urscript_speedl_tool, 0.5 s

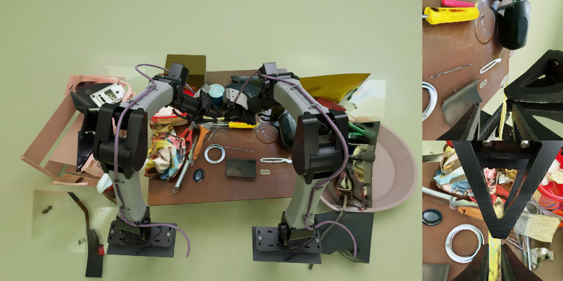R 60 688 472, -78 63 -1, 0 1 100, 9. L 22 690 476, 84 55 -5, 55 -84 0, 26. Camera 850, 0 87 48, 100 0 0

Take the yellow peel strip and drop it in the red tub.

speedl(in_tool([0.001, -0.001, 0.002, 0.00, 0.00, -0.01]), a=5) # right
rq_move(239) # right
speedl(in_tool([-0.001, 0.002, 0.003, 0.00, -0.01, 0.00]), a=5) # left
rq_move(179) # left
